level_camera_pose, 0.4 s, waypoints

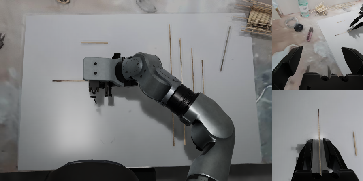R -3 802 138, -61 79 -2, 0 3 100, 20. L -267 668 18, 32 57 76, 93 -3 -36, 82. Camera 848, 12 98 14, 99 -12 0
R499700285439579498500503600020 L433667255532557576593497464082

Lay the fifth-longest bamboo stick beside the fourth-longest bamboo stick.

R499700286439579498498501600020
